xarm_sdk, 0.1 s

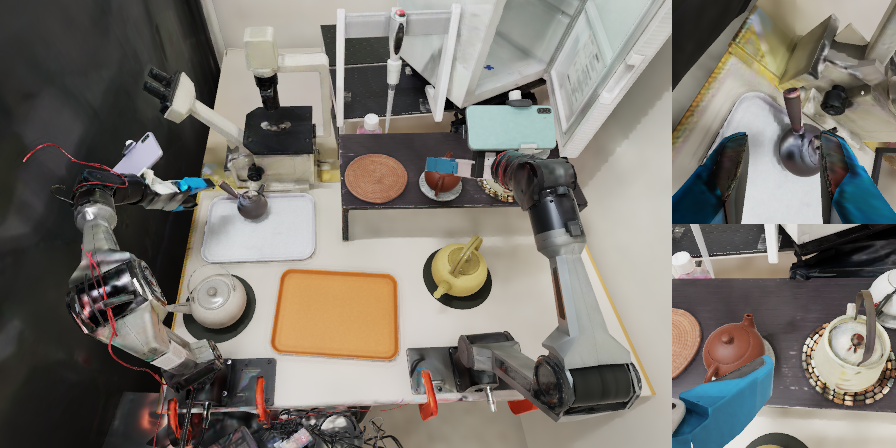R 349 -269 293, 75 -1 -66, -2 -100 -2, 111. L 423 333 145, 61 -25 -75, 36 -76 55, 56. Camera -182 11 905, 54 -2 -84, -5 -100 -1
right.set_servo_cartesian([348.6, -268.6, 292.8, -178.4, -48.8, -2.6])
right.set_gripper_position(667)
left.set_servo_cartesian([422.5, 333.3, 145.1, 143.9, -21.8, 40.3])
left.set_gripper_position(335)

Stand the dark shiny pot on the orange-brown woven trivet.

right.set_servo_cartesian([338.9, -270.1, 299.0, -178.5, -51.7, -2.5])
right.set_gripper_position(669)
left.set_servo_cartesian([436.2, 318.9, 131.1, 140.1, -17.5, 40.6])
left.set_gripper_position(334)
